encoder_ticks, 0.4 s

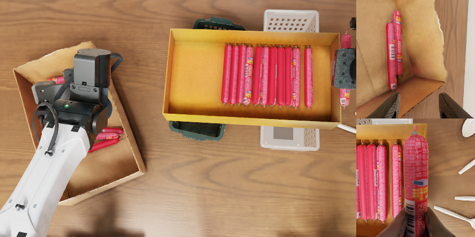R joints -1 97 88 -60 -3 0, 389 -264 215, 38 2 -93, -4 -100 -4, 16. L joints -9 90 60 -27 -32 -102, 389 286 162, 53 47 -70, 78 6 63, 36. Camera 144 -3 875, 21 9 -97, 2 -100 -9
2033,3152,3053,1367,2019,2052,16,1944,3068,2730,1742,1678,889,36

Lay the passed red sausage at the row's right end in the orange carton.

2052,3154,3027,1380,2044,2074,10,1964,3112,2749,1727,1637,846,36
